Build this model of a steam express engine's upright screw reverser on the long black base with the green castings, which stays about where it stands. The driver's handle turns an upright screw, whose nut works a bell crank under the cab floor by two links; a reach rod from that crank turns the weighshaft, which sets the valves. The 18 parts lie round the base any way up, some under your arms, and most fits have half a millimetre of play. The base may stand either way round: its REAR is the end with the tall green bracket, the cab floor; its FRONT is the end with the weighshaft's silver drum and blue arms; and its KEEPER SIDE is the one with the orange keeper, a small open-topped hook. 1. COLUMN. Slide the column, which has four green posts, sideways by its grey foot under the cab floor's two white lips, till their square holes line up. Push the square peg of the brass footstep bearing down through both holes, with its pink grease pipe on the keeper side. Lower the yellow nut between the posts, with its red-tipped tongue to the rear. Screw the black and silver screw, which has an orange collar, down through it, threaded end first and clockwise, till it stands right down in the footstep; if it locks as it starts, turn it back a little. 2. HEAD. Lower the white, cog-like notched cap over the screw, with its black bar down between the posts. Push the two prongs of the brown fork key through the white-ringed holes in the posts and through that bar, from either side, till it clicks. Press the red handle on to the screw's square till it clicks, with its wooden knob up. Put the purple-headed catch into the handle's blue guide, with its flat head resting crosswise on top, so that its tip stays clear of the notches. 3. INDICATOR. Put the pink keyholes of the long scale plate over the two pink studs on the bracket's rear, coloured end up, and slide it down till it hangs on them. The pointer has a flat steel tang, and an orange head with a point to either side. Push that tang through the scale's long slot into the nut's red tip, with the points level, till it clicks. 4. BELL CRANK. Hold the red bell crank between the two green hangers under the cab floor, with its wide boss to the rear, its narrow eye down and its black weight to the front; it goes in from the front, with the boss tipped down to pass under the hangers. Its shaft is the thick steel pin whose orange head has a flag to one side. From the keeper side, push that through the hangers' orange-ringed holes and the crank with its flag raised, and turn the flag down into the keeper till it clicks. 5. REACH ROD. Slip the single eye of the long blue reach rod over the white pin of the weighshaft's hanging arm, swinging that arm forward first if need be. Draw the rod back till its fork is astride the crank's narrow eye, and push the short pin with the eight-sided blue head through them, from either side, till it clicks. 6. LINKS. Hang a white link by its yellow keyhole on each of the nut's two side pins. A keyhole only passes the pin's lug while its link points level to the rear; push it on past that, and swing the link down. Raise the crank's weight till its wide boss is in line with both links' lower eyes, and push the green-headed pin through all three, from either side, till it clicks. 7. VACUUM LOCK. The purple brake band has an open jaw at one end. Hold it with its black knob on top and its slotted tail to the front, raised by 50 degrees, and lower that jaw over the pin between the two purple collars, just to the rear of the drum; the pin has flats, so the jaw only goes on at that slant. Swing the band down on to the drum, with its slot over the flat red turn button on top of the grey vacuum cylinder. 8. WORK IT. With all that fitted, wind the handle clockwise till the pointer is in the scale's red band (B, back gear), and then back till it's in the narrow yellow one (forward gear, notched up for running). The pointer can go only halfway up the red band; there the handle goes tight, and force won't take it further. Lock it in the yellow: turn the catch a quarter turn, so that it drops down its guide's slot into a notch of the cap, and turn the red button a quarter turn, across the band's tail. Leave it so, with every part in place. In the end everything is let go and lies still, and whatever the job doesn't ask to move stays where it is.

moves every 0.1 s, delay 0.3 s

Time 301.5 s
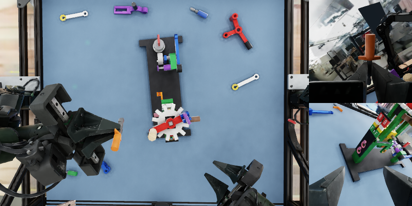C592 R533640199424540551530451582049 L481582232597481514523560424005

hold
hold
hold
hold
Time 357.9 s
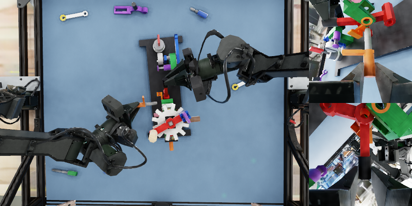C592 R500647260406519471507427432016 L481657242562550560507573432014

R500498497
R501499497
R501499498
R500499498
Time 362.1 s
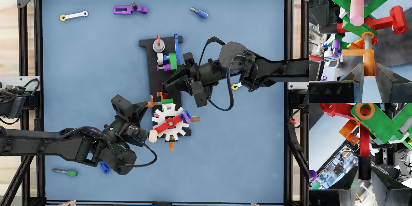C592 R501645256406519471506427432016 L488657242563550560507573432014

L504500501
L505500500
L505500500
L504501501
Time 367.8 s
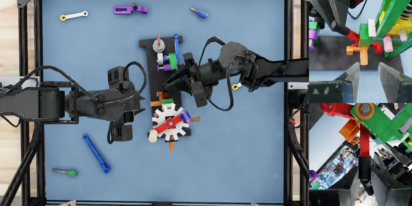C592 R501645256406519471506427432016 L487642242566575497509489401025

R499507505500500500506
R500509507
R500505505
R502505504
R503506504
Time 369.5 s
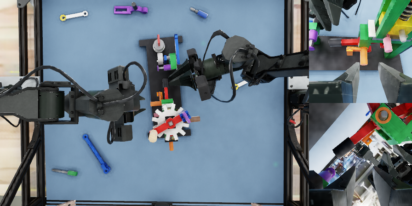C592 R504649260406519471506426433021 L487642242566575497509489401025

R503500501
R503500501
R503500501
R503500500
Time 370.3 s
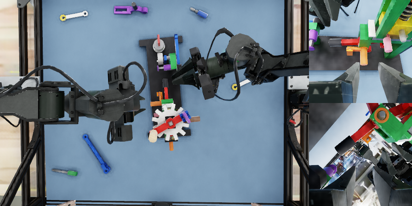C592 R506649261406518471506426433021 L487642242566575497509489401025

R502500500
hold
hold
hold
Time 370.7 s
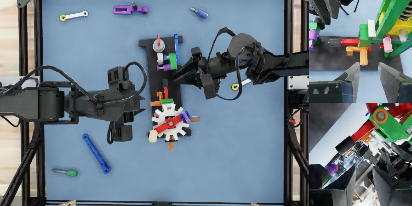C592 R507648261406518471506426433021 L487642242566575497509489401025

hold
L495507495497499504500
L482519483491496514500
L470528475487492522500
L473523479490492520500
L487511490496496510500
L497501499
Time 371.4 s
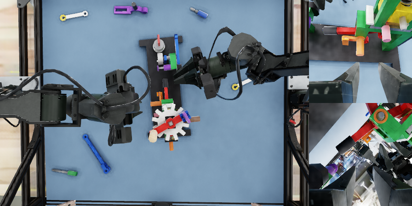C592 R507648261406518471506426433021 L482647238557582494514483402025

L500500500
hold
hold
L500501496499500501500
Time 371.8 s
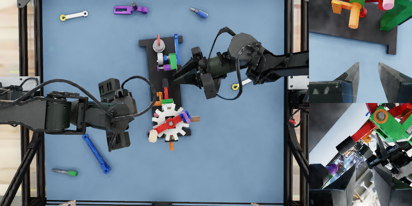C592 R507649261406519471506426433021 L477651234546588491522479405025

L497504485495499506500
L493508469491498512500
L488511456489497518500
L482511448489496523500
L476511443489494527500
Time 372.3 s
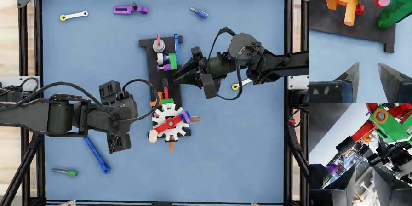C592 R507649261406519471506426433021 L476652230542590488523477406025

L471511443492492530500
L468509446495492530500
L466506453498492528500
L469504461501492524500
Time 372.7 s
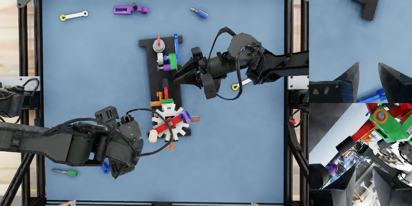C592 R507648261406519471506426433021 L469657210513596476538473412025

L475503471503494519500
L485501483502496511500
L494501493501498504500
hold
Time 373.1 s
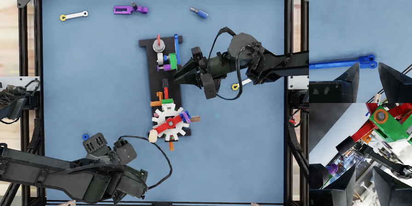C592 R507648261406519471506426433021 L457660191481595474555488417025

hold
hold
hold
L500504499500500500513
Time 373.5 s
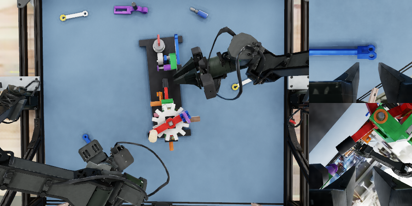C592 R507648261406519471506426433021 L454660188475593474558493419025

L498507498500500500513
L498509498500500500508
L498508497
L498506498
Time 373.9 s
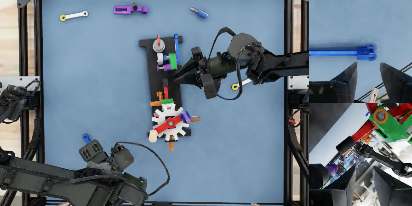C592 R507648261406519471506426433021 L454661188475593474558493419033

L499505498
L499506498
L498506498
L498506499
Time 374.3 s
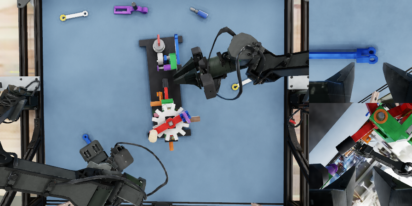C592 R507648261406519471506426433021 L453664187475593474558493419037

L499504499
L498505499
L498504498
L498505499
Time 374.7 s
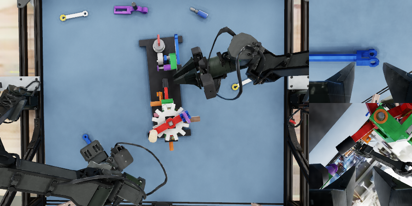C592 R507648261406519471506426433021 L453666187475594474558493419037

L498505498
L498505499
L499504499
L499504499
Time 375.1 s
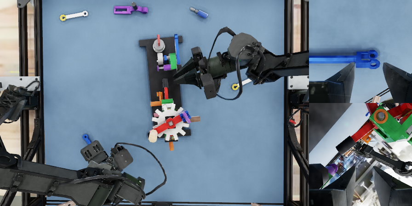C592 R507648261406519471506426433021 L452667186475594474558493419037

L499504498
L498504498
L498505499
L499503499
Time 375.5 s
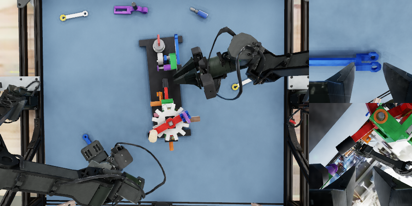C592 R507648261406519471506426433021 L452669186475594474558493419037

hold
hold
hold
L500500500500500500463
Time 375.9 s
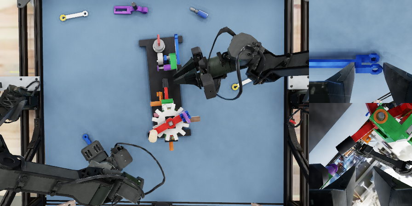C592 R507648261406519471506426433021 L452670186475594474558493419037

L500500500500500500463
L500500500500500500466
L500500500500500500466
L500500500500500500466
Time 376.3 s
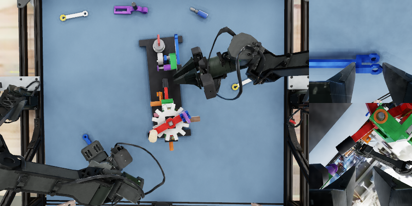C592 R507648261406519471506426433021 L452670186475593474558493419035

L499489500
L499478501
L500471500
L500471500
L500483500
L500494501
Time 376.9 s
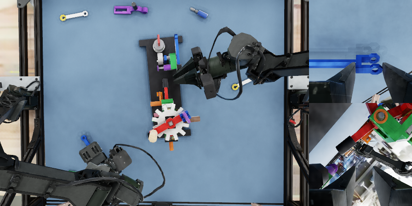C592 R507648261406519471506426433021 L452665185476594474558493419035

hold
hold
hold
hold
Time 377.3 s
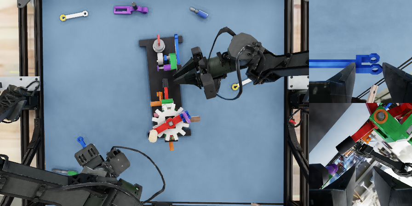C592 R507648261406519471506426433021 L451659186475593474558493419035

R500500501499500500500
R500499504494501498500
R500496509488503497500
R500493513483506497500
R501492515479507496500
R501491517476507495500
R501491518475508496500
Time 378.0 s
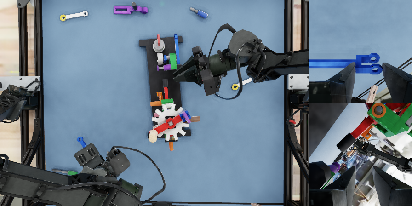C592 R507648263406518472502420441021 L451659186475593474558493419035

R502492517476508496500
R502492515477507496500
R502492514480505497500
R502495510485504498500
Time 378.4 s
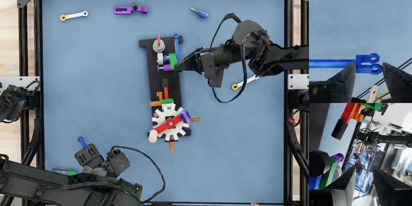C592 R508645270404517477491405469021 L451659186475594474558493419035

R501496506491503499500
R500498502496501500500
R500498501
hold
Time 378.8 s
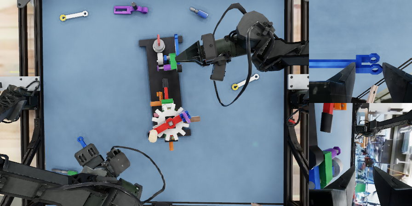C592 R508642275403516480484401495021 L451659186475594474558493419035

hold
hold
hold
R500501501499501500500
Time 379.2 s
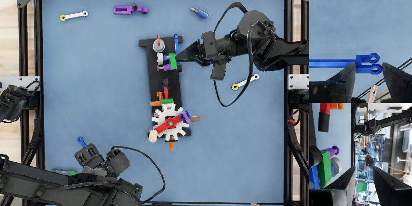C592 R508642275403516480485401496021 L451659186475594474558493419035

R501502504497503499500
R502505509492505497500
R503506513488507495500
R505508517484510494500
R506510520481512494500
R508512523479514493500
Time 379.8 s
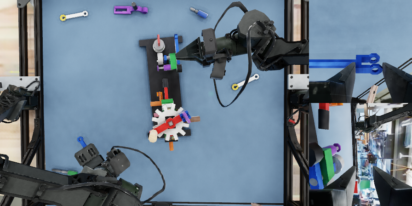C592 R509643277403517484482402504021 L452659186475594474558493419035

R510514524477515493500
R512514526475517494500
R514515527473519495500
R516516527472521495500
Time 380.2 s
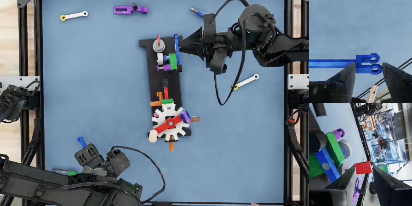C592 R511647286403524495475409533021 L452659186475594474558493419035

R518517527472522495500
R519517526472522496500
R520517525473523498500
R521516524475524499500
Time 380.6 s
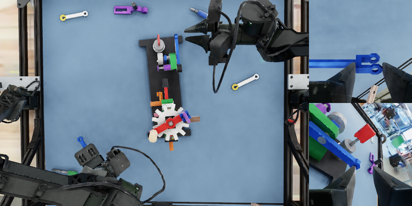C592 R517653297407534511482430569021 L452659186475594474558493419035

R523516522476524499500
R523515520477523500500
R522514517479521501500
R520512515482520501500
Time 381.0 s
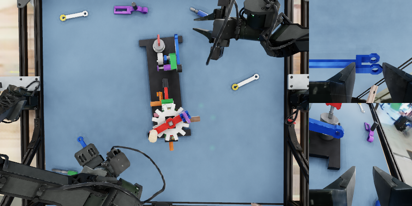C592 R525660307415545526507460591021 L452659186475594474558493419035

R520511512484518501500
R517509510486516501500
R514508508489513501500
R509505505492509501500
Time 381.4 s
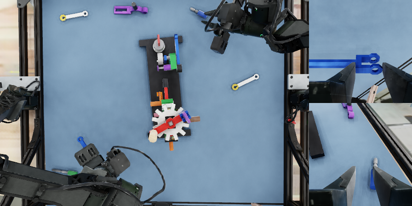C592 R532665313423554535531483594021 L452659186475594474558493419035

R506503503496506501500
R502501501
hold
hold
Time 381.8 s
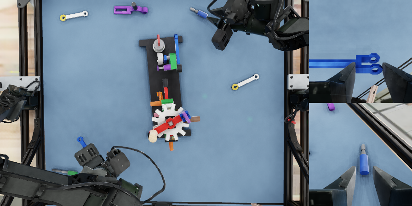C592 R538668316430559540548498587021 L452659186475594474558493419035

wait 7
R497503501500499500508
R494504504500499500508
R493505505500500500505
R494505504
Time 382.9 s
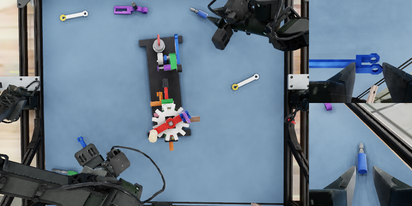C592 R538668317431560541551498586021 L452659186475594474558493419035

R496503502
R496502503
R495503503
R496504504
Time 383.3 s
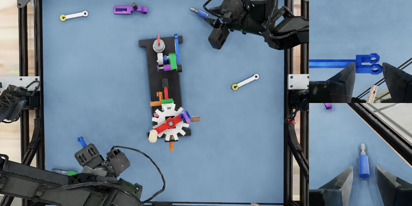C592 R536670318431560541550499587028 L452659186475594474558493419035

R496503503
R496502503500499501500
R497502502
R497502502
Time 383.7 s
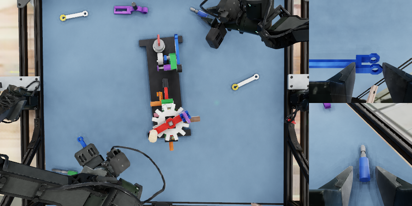C592 R534672319431560541550499587028 L452659186475594474558493419035

R498502502
R498502502
R498501503
R498502503
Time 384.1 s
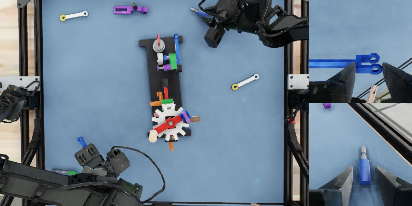C592 R533673319430559540549499587028 L452659186475594474558493419035

R498501502
R498501501
R497501502
R498502502
